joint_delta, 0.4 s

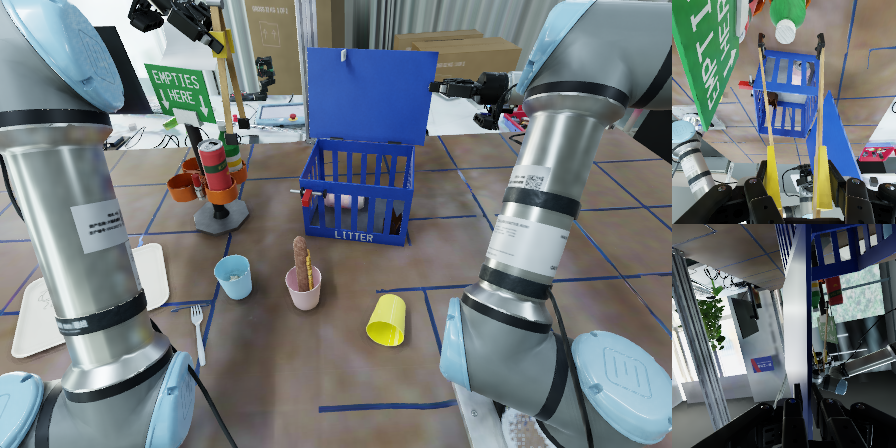R joints 61 -51 62 -8 -21 8, 675 -305 331, 15 99 2, -97 14 20, 13. L joints -80 -122 -40 -130 49 295, 656 175 444, -17 -70 -69, 98 -16 -8, 51. Camera -144 -25 651, 73 -3 -68, -6 -100 -2

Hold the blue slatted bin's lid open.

R500500500500500500499 L458628397567465482499
